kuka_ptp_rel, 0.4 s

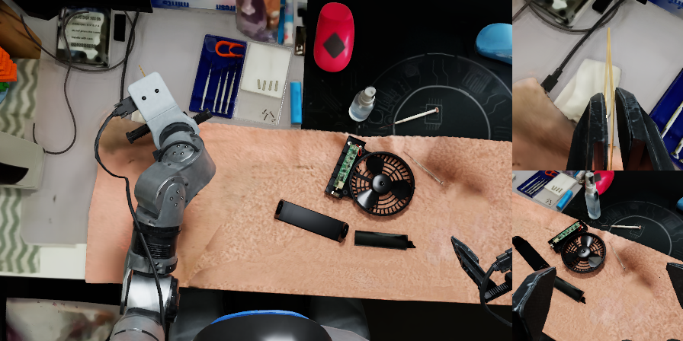R joints 28 -38 -71 -47 35 69 69, 159 -279 199, 74 33 -58, 37 -93 -5, 82. L joints -35 7 -6 3 -48 46 63, 387 138 59, 70 30 -65, 43 -90 5, 6. Camera 110 9 980, 17 -1 -98, -6 -100 0

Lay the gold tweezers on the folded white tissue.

L: PTP_REL {A1 -0.40, A2 -0.86, A3 0.93, A4 1.06, A5 0.85, A6 -0.64, A7 1.57}
L: GRIP(0.0)
